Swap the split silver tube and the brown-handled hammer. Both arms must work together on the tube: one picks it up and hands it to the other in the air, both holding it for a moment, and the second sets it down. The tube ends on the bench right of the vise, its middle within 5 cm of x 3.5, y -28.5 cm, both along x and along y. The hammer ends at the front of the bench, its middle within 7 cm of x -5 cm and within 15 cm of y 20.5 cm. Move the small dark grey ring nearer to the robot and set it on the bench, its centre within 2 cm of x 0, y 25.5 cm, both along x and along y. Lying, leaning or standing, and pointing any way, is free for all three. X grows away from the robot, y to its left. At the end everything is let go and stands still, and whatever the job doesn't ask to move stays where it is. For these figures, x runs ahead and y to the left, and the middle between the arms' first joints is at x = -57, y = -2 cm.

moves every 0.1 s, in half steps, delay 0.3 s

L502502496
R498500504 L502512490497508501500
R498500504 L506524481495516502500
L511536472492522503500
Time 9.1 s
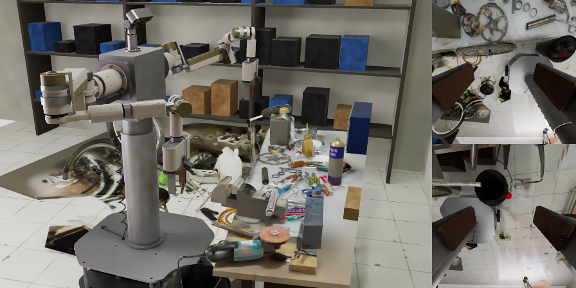C520 R464673602499600501468501405084 L538635782498600500467500406084

L516546461489526504500
L517554457489530504500
L520562452487536500500
L522570446485540500500
L522576446486540498500
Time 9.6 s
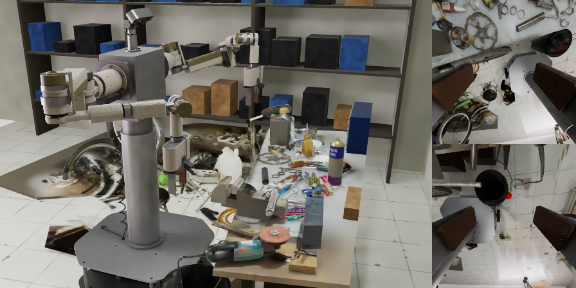C520 R464673602499600501468501405084 L542643774498600493450492414084

L520580446484542497500
L519586445483544494500
L514586449485542493500
L512588450484542491500
L508588453485542489500
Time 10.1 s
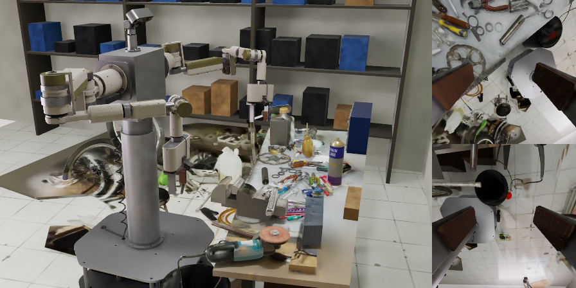C520 R464673602499600501468501405084 L551664757497597477418484445084

L505586456487540490500
L503582460487536490500
L500574467488534488500
L496568474490530489500
L495558478491524491500
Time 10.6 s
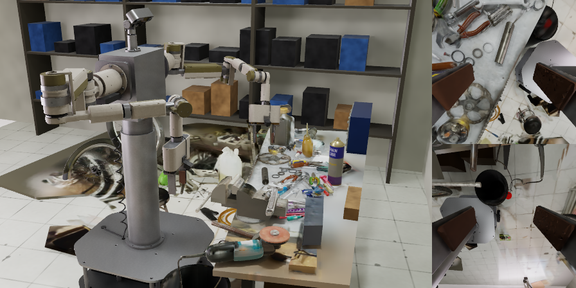C520 R464673602499600501468501405084 L554684745497594466403489480084

L495550482494520493500
L494536489496514494500
L493522492497508497500
L494510499
L495504502
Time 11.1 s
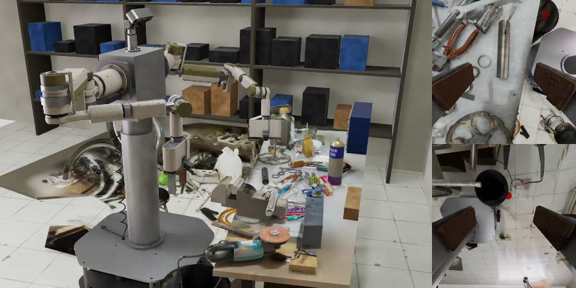C520 R464673602499600501468501405084 L555699738498591458400500505084

L495502502
L496502500
L497504501
L497504501
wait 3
R514508498496504498500
R555530490491512491500
R603558486485518484500
R632576490481524478500
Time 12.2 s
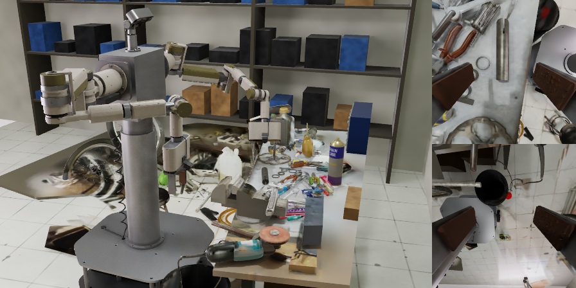C520 R465673602499600500467500406084 L555701737498590457400501507084

R652588503482524472500
R649588520485520471500
R633582536488516473500
R603566540493512477500
R560542532498506486500
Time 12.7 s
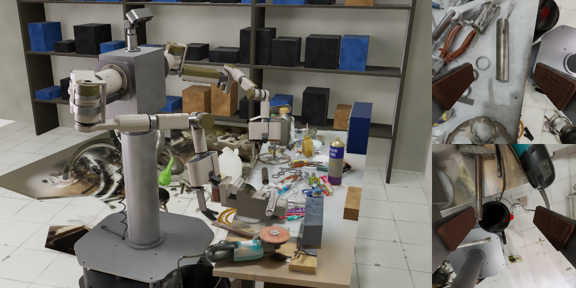C520 R501692600521596482446496416084 L555701737498590457400501507084

R521518516
R503504503
hold
hold
hold
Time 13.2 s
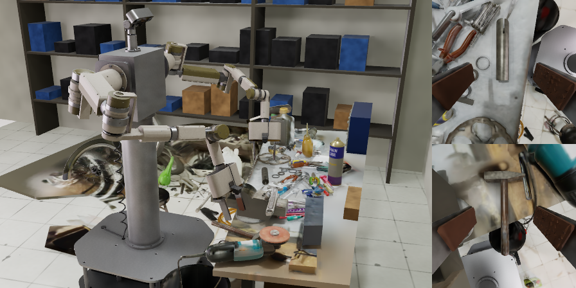C520 R516701606531593478441501419084 L555701737498590457400501507084

R503506497500500500460 L499506497500500500464
R507514494500498500460 L500512496502500501464
R510520493499498502481 L501518494502500501485
R512522492499500502495 L501520492
R514522493 L499522493
R511522494500498500500 L500520491
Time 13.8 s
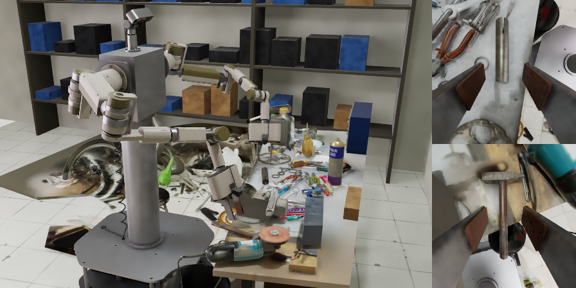C520 R517704604530593478441500419046 L555703737497591458400500507051

R510522492 L501520494
R510522492 L501522494
R510524493500498500500 L500524496
R509524495 L499524497
R506526496 L498522499
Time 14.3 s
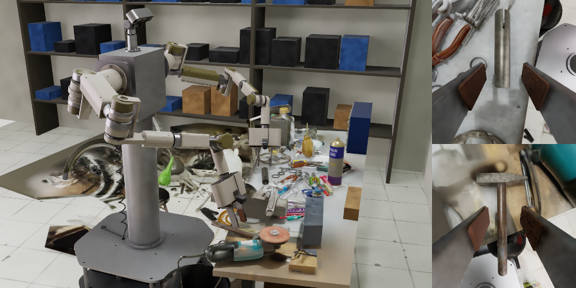C520 R520709602530593478442500419044 L555708735497591458400500507050

R503528497 L498522499
R501526498 L500520500
R500522500 L501516498
R500516500 L501510498
R500510500 L498506499
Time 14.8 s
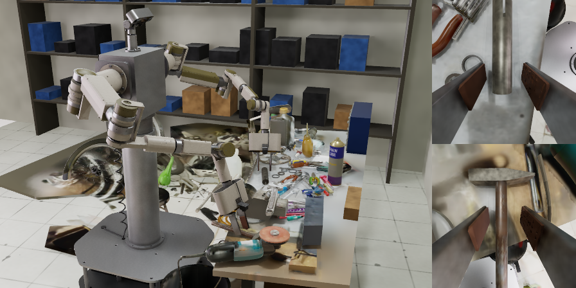C520 R522716600531593478442500418044 L555714734497591458400500507049

R500504500500500500460 L500504500500500500460
R500500500500500500460 L500502500500500500460
R500500500500500500477 L500500500500500500471
R500500500500500500480 L500500500500500500471
R500500500500500500480 L500500500500500500470
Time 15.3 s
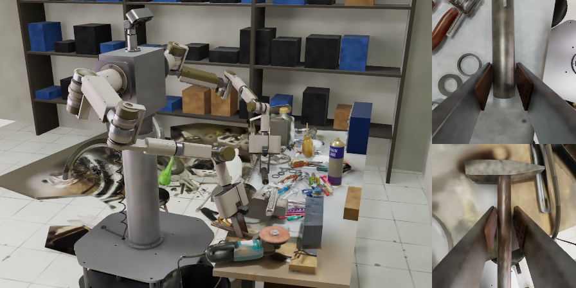C520 R522719601531593478443500418022 L555716734497591458400500507030

R500500500500500500480
R498486504500496500490 L499492502
R496472505500494500490 L499484502
R494444513500486500490 L501470507
R497416521500478500490 L501454512500504500490
R499402530501472498490 L503446517500506500490
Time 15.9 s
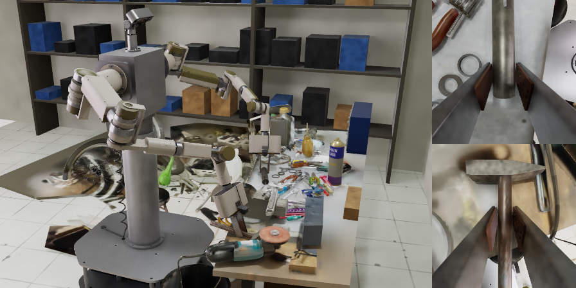C520 R521717602531593480445500417021 L555715734497591458400500507031

R501402536501470498490 L504444520500506500490
R501404540498482499490 L504444524498506499490
R502404549498492499490 L504442526498508499490
R502408558501494498490 L504442530500508500490
R502412563501494498490 L505442528500508500490
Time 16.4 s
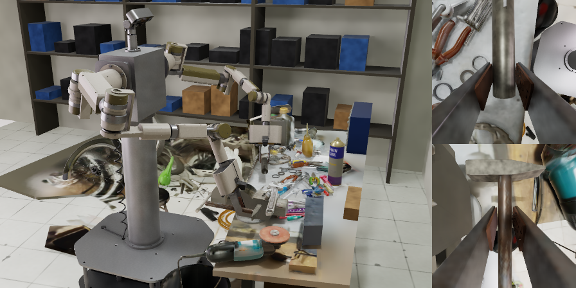C520 R520693610534593486464499407021 L555701738495591458401500512031

R502422563501480498490 L504446530500508500490
R503428565501468498490 L504450530500508500490
R502434563500466500490 L504452530499510497490
R503434565498464499490 L505450533499510497490
R501436566501466498490 L504452535500508500490
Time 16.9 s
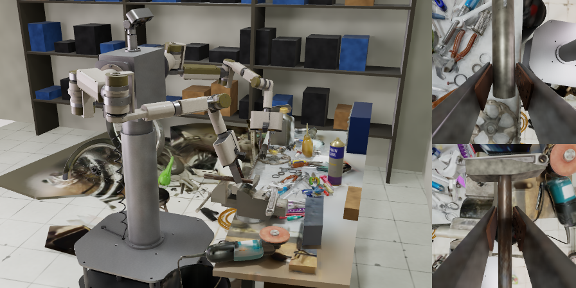C520 R520672627536593493478500402021 L555687746491591459402499520031

R501436564501466498490 L504452535500510500490
R502436563498466499490 L504450535500510500490
R501438564500466500490 L504452535500510500490
R501454547500476500490 L504466526500508500490
R500470529501486498490 L503478517
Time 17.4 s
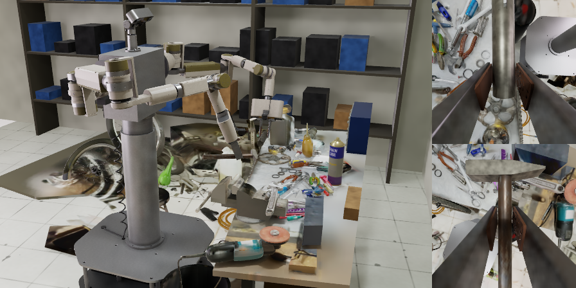C520 R520657643537593503509500400021 L555676754488591460404500530031

R500486515501492498490 L503488508
R501496503 L502496501
L500500500
hold
R507506508
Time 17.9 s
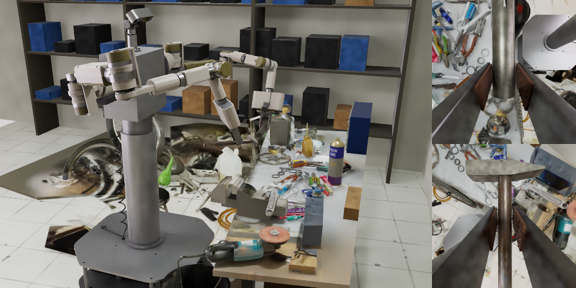C520 R520648652536593510526500403021 L555669760486591461406500534031

R529526528499496502490
R553552557499492502490
R569578591500488500490
R571600618500484500490
R565616642499484502490
R549622658499482502490
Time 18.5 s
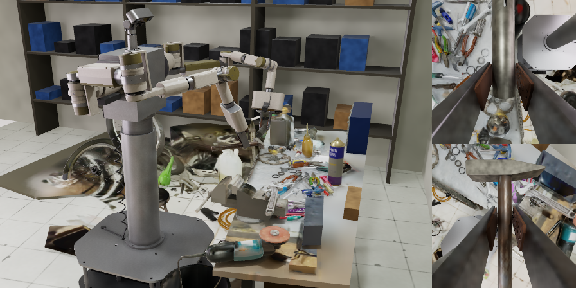C520 R529655660536593511529500404021 L556669760486591461406500534031

R530618661501482503490
R509610663501484503490
R498590640502486501490
R489568616502488501490
R490540570502494501490
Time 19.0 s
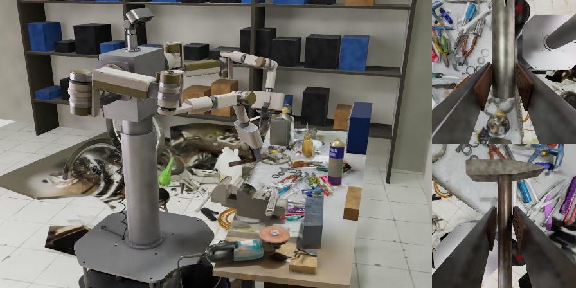C520 R543685697534593515543499410021 L556669760486591461406500534031

R493514530
R498502505
hold
hold
hold
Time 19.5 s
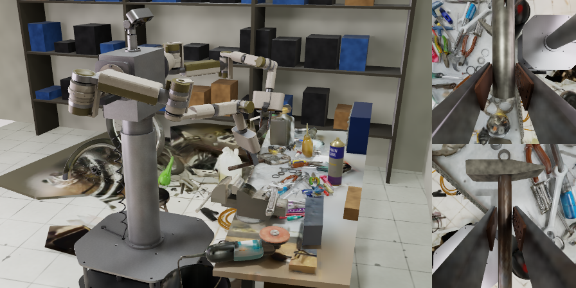C520 R542697718532593519550501413021 L556669760486591461406500534031

hold
R500508500500492500490
R502516501499484502490
R502524501499482502490
R502526501500478500490
R500526500499478502490
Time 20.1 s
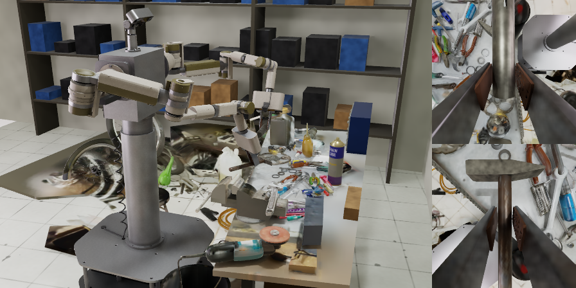C520 R542698718531593520554500416021 L556669760486591461406500534031

R502526501499478502490
R501526503500478500490
R499526502500478500490
R500526500499478502490
R502526501499478502490
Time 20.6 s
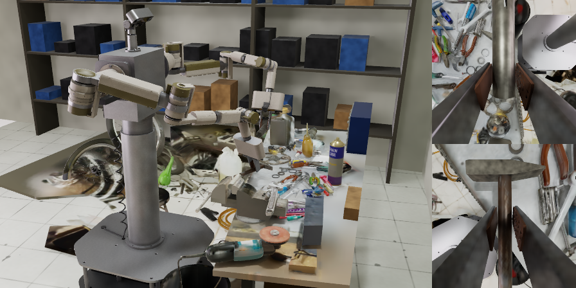C520 R544705716526593525571499430021 L556669760486591461406500534031

R501526503499478502490
R500526504499478502490
R500526504500482500490
R499524502500488500490
R498522499
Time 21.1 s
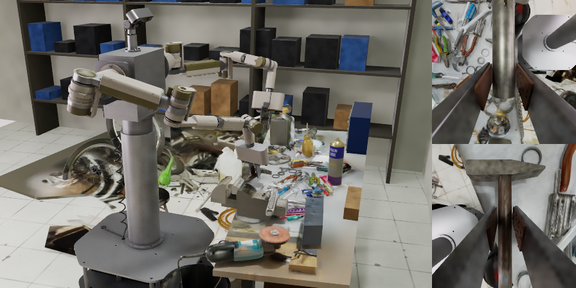C520 R544712716519594529585499448021 L556669760486591461406500534031

R500520500
R499514502
R499506502
R499504502502500501522
R499502502500500500522
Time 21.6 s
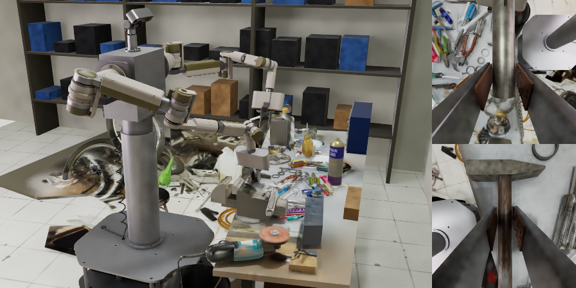C520 R544717717517594530588499452021 L556669760486591461406500534031

R498500499500500500512
hold
hold
hold
R498486495
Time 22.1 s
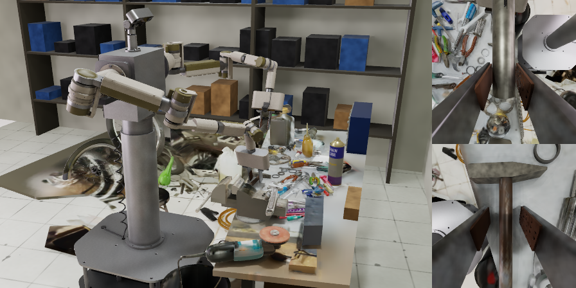C520 R544717718517593531588499453042 L556669760486591461406500534031

R495472491
R492440483500498500523
R490412474500498500523
R495396473501496498506
R498394475501494498500
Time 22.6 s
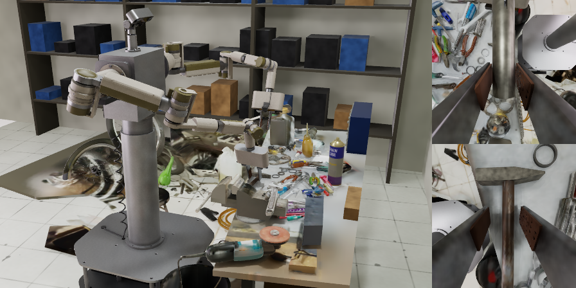C520 R542711717516593532589500454059 L556669760486591461406500534031

R497390477501494498500
R497390479501494498500
R495388478501494498500
R497388479499494497500
R497388479498494499500
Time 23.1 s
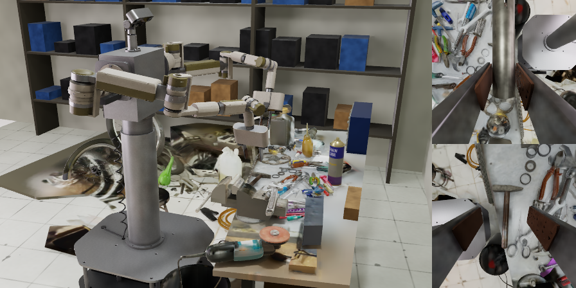C520 R540683711515593533591501458065 L556669760486591461406500534031

R497388479501494498500
R497392479501494498500
R496400480501494498500
R499428488
R500454491
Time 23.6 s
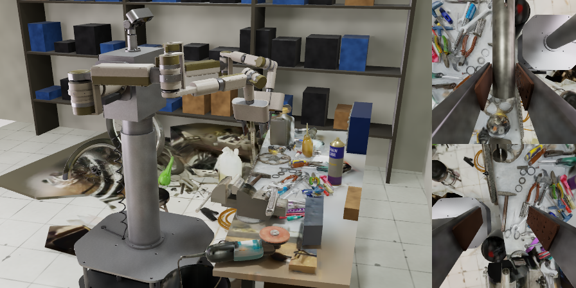C520 R538657707513593534593500463065 L556669760486591461406500534031

R500478496
R501494498
hold
hold
hold
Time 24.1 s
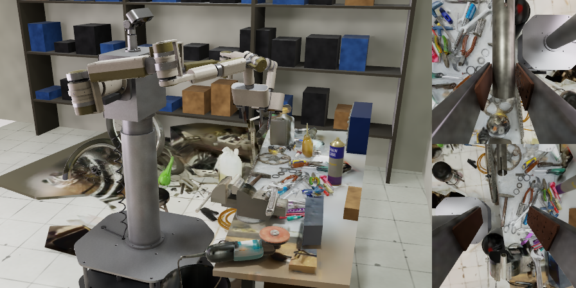C520 R537643705514593535594499465065 L556669760486591461406500534031

hold
L497492488
L493484477
L483466450
L476452427
L474446418498502499490
L471442414
L471442414
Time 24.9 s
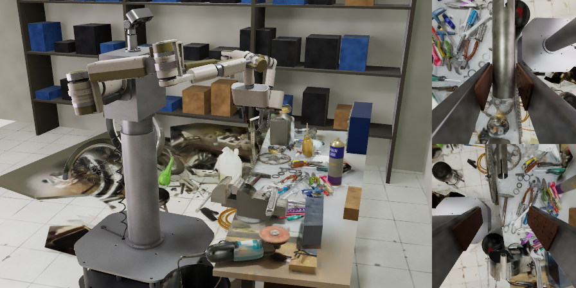C520 R537642705514593535594499465065 L553663751486591461406499533031

L474444418
L476450427
L478458437499502497490
L483468450
L486474458
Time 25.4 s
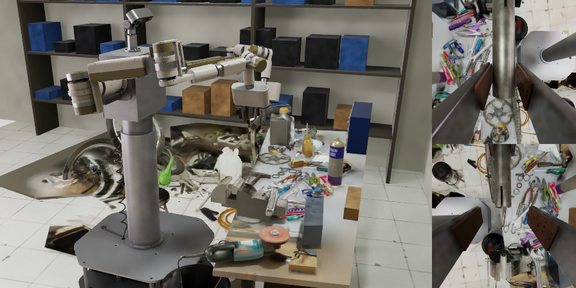C520 R537642705514593535594499465065 L546648729486591460406500534031

L492482474
L494488484
L497496492
hold
hold
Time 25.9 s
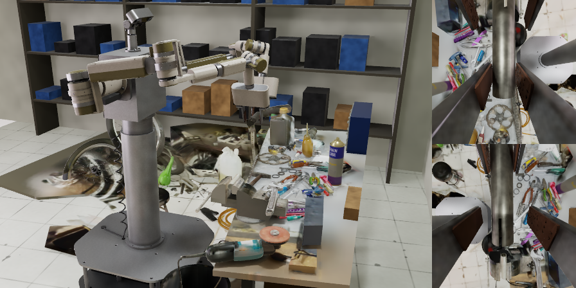C520 R537642705514593535594499465065 L542643721486591460406501534031

hold
R497500501
hold
R497500501
hold
R497500501500498500460
R498500499500498500460
R500500500500500500460
R499500502500500500469
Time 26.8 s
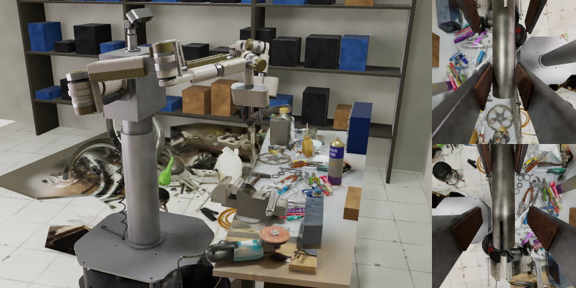C520 R537642705513593535594499466044 L542642720486591460406501534031

R500500500500500500470
R500500500500500500470
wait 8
L500498500500500500523
L500500500500500500523
L500500500500500500514
hold
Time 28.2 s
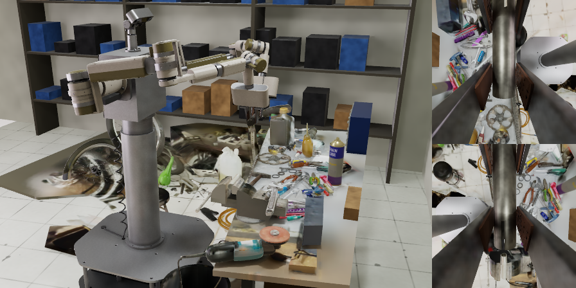C520 R537642705513593535594500466030 L542642720486591460406501534038

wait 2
R495494491 L504492511
R493486481500504500490 L507486519
R486470458500508500490 L515470540
R480458438500510500490 L524458559
R485464447500508500490 L521462549
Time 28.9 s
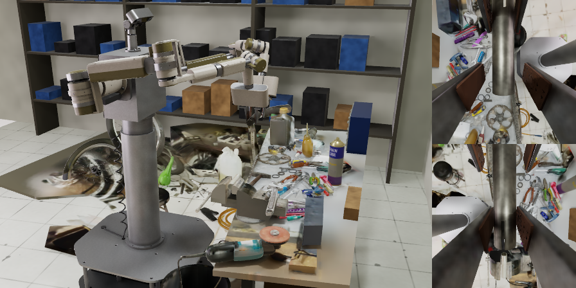C520 R536641703513593535594500465030 L543641721486591460406501534053

R490470458501506498490 L516470538
R494484480 L509486519
R499496493 L505496504
hold
hold
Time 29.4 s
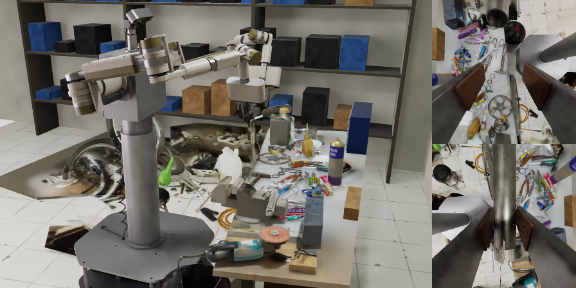C520 R532634691516593534591500459030 L547633732486591460406501534053

R501504494499502502490
R504514476499510502490
R508530453499520502490
R507546431498530504490
R507560408498538505490
R502570395498542505490
